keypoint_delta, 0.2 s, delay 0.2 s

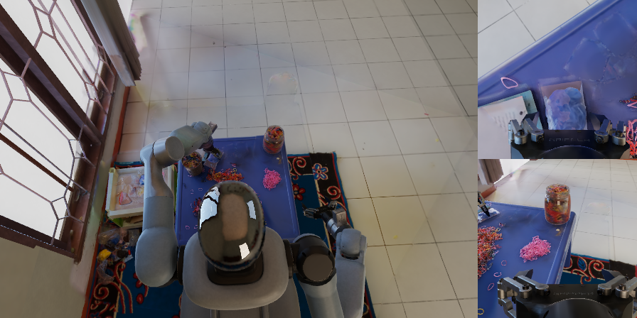R 302 1177 456, -23 60 77, 96 0 29, 104. L -155 1339 771, 11 98 15, 84 -1 -54, 78. Camera 1738, -1 87 49, 100 2 0

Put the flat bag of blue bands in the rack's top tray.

L502510502497501502504501498
